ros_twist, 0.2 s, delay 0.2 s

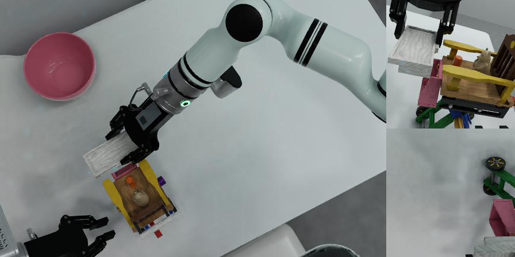R 364 70 183, -5 71 -70, -100 -7 1, 43. L 258 164 128, -7 -85 -52, -97 -7 24, 20. Camera 171 35 949, 21 -11 -97, -47 -88 0

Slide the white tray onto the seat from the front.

right_twist: {linear: {x: -0.004, y: -0.003, z: -0.001}, angular: {x: 0.00, y: 0.00, z: 0.00}}
right_gripper: {position: 0.000}
left_twist: {linear: {x: -0.004, y: 0.001, z: -0.004}, angular: {x: 0.00, y: 0.00, z: 0.00}}
left_gripper: {position: 0.020}
